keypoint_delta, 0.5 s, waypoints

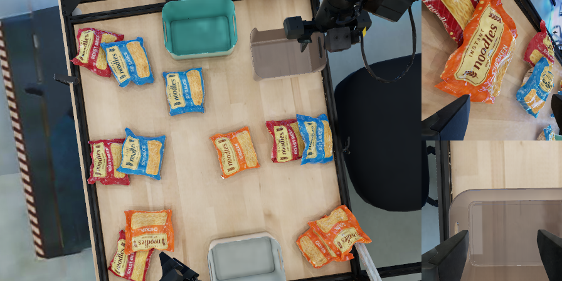R 249 640 242, 2 96 -28, -99 -1 -11, 50. L -104 684 -283, -58 61 54, -32 -78 53, 60. Camera 799, 0 100 2, 100 0 0

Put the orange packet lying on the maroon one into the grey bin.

R535504487486507533499506534 L488514494505523490524508505
